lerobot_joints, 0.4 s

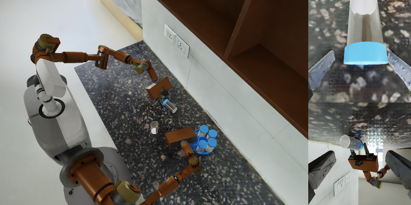R joints 117 -91 -77 -86 68 80 113, 475 -125 66, 25 89 -39, -96 27 0, 63. L joints 31 76 -36 -82 -64 58 15, 541 64 30, 13 -60 -79, -98 -21 0, 67. Camera 73 -543 1185, 29 46 -84, 85 -52 0
{"right_j1.pos": 117.4, "right_j2.pos": -91.0, "right_j3.pos": -76.9, "right_j4.pos": -86.2, "right_j5.pos": 68.1, "right_j6.pos": 79.8, "right_j7.pos": 112.9, "right_grip.pos": 75, "left_j1.pos": 30.7, "left_j2.pos": 75.7, "left_j3.pos": -35.7, "left_j4.pos": -81.7, "left_j5.pos": -64.3, "left_j6.pos": 58.4, "left_j7.pos": 15.1, "left_grip.pos": 79}

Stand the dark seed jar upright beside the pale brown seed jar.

{"right_j1.pos": 117.4, "right_j2.pos": -91.0, "right_j3.pos": -76.9, "right_j4.pos": -86.2, "right_j5.pos": 68.1, "right_j6.pos": 79.8, "right_j7.pos": 112.9, "right_grip.pos": 74, "left_j1.pos": 31.2, "left_j2.pos": 76.5, "left_j3.pos": -36.1, "left_j4.pos": -81.1, "left_j5.pos": -63.9, "left_j6.pos": 58.7, "left_j7.pos": 15.4, "left_grip.pos": 74}
